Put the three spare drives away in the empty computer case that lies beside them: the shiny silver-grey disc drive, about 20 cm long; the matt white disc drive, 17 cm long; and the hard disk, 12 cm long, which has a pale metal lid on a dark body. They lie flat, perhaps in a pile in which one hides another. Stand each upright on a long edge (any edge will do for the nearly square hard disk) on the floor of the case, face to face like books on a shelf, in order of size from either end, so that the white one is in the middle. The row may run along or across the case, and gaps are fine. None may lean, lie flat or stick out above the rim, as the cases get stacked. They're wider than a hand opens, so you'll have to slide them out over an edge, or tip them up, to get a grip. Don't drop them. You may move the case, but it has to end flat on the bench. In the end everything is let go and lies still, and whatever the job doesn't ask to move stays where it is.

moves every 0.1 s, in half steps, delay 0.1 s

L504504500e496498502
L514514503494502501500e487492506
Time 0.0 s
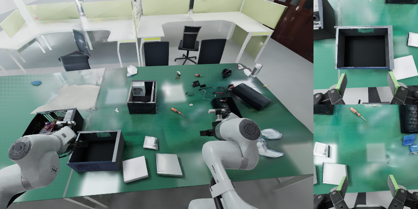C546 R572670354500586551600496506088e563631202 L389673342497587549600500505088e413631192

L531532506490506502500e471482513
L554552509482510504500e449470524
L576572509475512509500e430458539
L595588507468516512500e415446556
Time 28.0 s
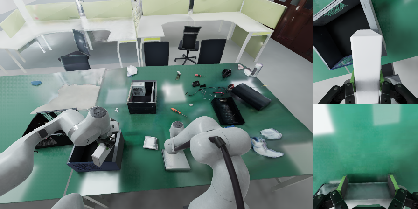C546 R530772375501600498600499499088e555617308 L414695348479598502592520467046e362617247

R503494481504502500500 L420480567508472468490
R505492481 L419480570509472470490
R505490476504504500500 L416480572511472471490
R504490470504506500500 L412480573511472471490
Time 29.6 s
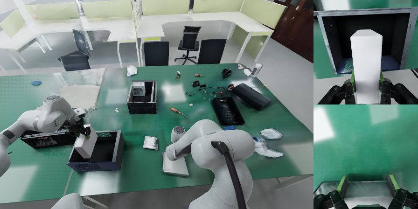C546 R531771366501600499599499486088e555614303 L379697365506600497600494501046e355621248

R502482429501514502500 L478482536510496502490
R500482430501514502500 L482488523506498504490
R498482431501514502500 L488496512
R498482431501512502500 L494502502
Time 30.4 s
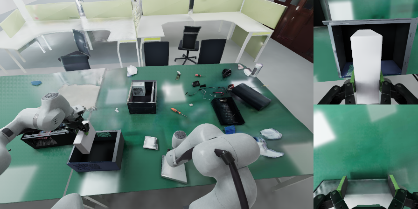C546 R531770356501600499597499475088e554611296 L376694370504600501600496502046e358620250

R489484430500510500500 L503502497
R489484429500510500500 L503500497
R487484429500508500500 L503500497
R487486429501508502500 L503500497
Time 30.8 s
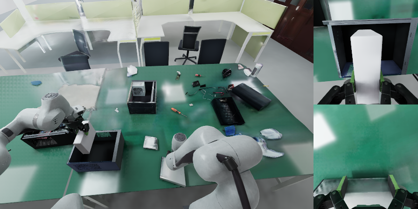C546 R531769352501600499596499471088e554609293 L376694370504600501600496502046e358620250

R487486429501508502500 L503500497
R489488429501506502500 L503502497
R487486429500506500500 L503502497
R487488429 L503500497
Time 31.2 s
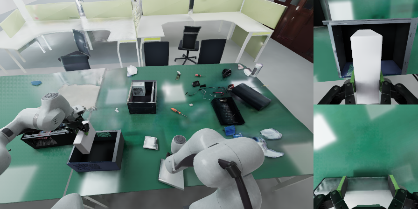C546 R529768347500600499595499468088e553608290 L376694370504600501600496502046e358620250

R487488429 L503500497
R489488430500504500500
R493488440 L504498498
R495488443 L504498500
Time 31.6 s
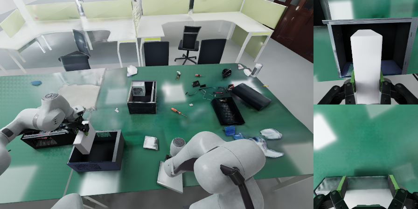C546 R527767342500600499594499466088e552607287 L376694370504600501600496503046e358620249

R496488445 L504498500
R494490446 L504498500
R493490444
R493492444
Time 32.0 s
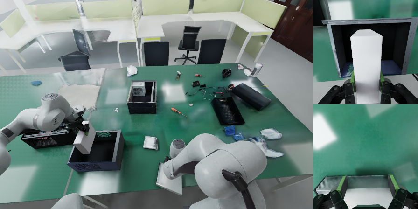C546 R526767340500600499594500466088e552607284 L376694370504600501600496502046e358620249

R493492444502502499500
R497492447
R499494452
R501494456
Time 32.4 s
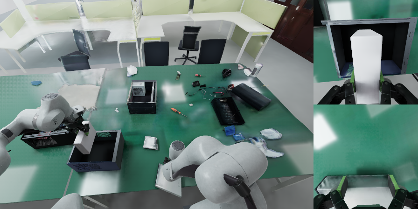C546 R525766338500600500594500465088e552606282 L376694370505600502600495502046e357620249

R502496460
R504496463
R504496463
R504496463
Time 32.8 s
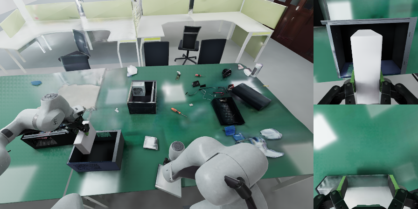C546 R524766337500600500594500465088e552606281 L376694370505600502600495502046e357620249

R505498465
R506498473
R507498486
R507498497
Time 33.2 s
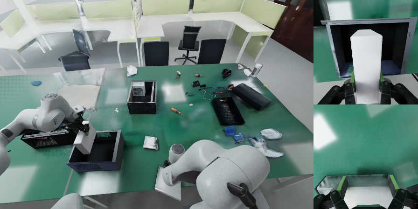C546 R524766333500600500594500465088e551605278 L376694370505600502600495502046e357620249

R505498502
R505500502
R505500502
R505500502
R505500502
R505500502
R505500502
R505500502
R505500502
R505500502
R510474518 L499512498
R515448535 L498526496
R518424551 L498538494
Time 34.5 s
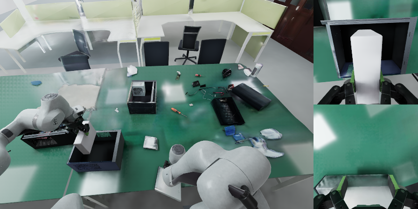C546 R525765332501600499594499465088e552605276 L377694370505600501600495502046e357620249

R510430552 L495534498
R488424568505498502472 L492550501502498504490
R469424574503498503472 L490562502
R457424582503498501473 L491574504502498506490
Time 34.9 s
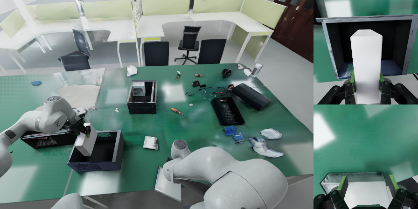C546 R528757335502600499594498466079e554604267 L377699369505600500600495502046e357620249

R446442597501496502489 L493584503
R440462609 L493586505
R437480617503496501500 L493588505
R448496601 L492568506
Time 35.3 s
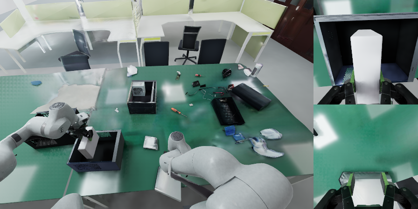C546 R522748344500600500595500468060e555604265 L377710368505600501600495502046e355621250

R447508604497498499500 L492568506
R442514608497498499500 L490568507501500506490
R435512617497498499500 L490576507501498506490
R443512605 L489566505501498506490
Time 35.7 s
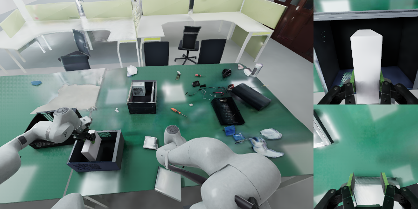C546 R516747354500600500596500471060e553604273 L379720368506600501600494502046e354622252

R442512608499500498500 L488562503500498509490
R444512612499500498500 L486558502500498509490
R439510620501498497500 L484560503500498511490
R446510606 L481550502502498510490
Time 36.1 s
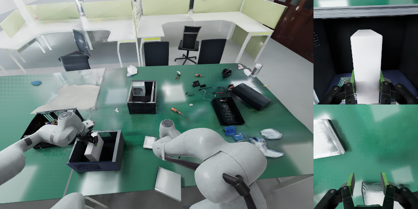C546 R509747364499600500596500473060e551607284 L380728368507600501600493502046e353623255

R445514609 L479546502502498510490
R441516611499500498500 L479540502500498509490
R437514617 L477540501500498509490
R443514605501500497500 L477534503500498511490
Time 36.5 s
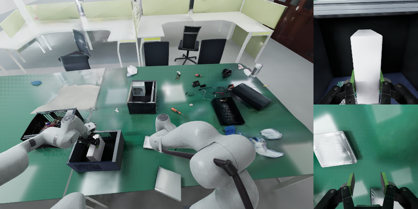C546 R503747375499600499597501475060e550610293 L381735367507600501600493501046e353624258

R442516608 L477522503502498510490
R441518611501500497500 L476514504502498510490
R438518619 L473508503502498510490
R449518607502500495500 L473506503500498511490
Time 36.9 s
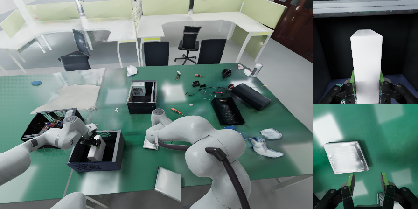C546 R496746384499600499597501478060e548614301 L382737367507600501600493501046e352624259

R450524611 L472506501500498511490
R451528613502502495500 L472506501500498511490
R452530615 L475506502500498511490
R463528597503502497500 L481504502501498508490
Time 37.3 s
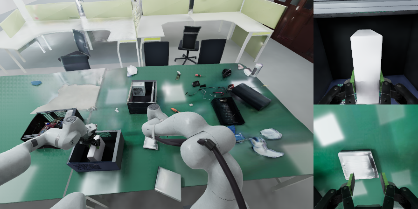C546 R489746394498600498598501480060e545619309 L380738368505600501600495502046e353623259

R474542585504504494500 L489502500
R482552573504504494500
R486556567504504494500
R487554565504504494500 L504500498
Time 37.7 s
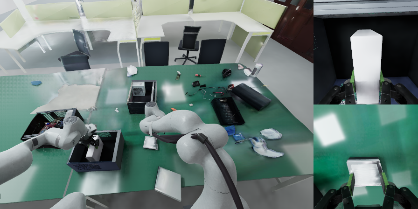C546 R484749401498600498598501481060e542625315 L378738368501600501600499502046e356621260

R491544559506504493500 L504500500
R495540554506504493500 L504500500
R497538549507506495500
R500538546507506495500
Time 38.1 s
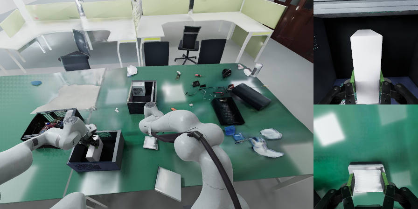C546 R483754403498600497598501481060e541628318 L378738368501600501600499502046e356621260

R499540544507506495500
R498540546507506495500
R497540547507506495500
R497534547509506496500
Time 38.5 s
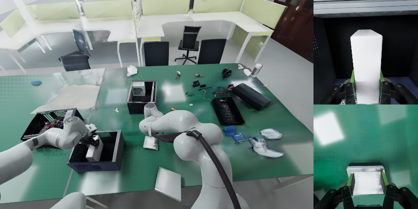C546 R483756403499600496598500481060e540629319 L378738368501600501600499502046e356621260

R497530547509506496500
R498526546509506496500
R498524545509506496500
R498522546509506496500
